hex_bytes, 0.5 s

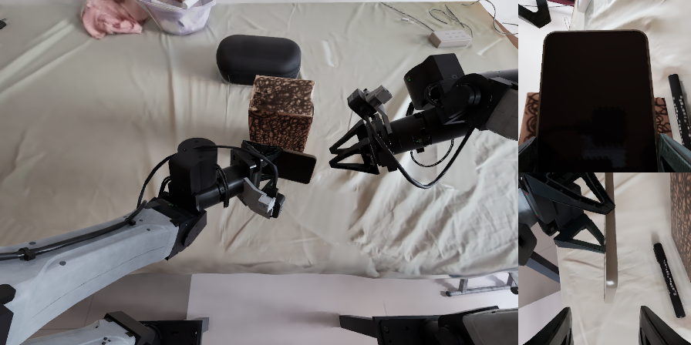R 150 369 248, -84 54 0, 23 35 91, 44. L 31 417 255, 80 29 53, -10 93 -36, 73. Camera 572, 0 87 49, 100 0 0

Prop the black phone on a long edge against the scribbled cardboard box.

8048058408067F58048DA80F8027FE7F380780B5FF
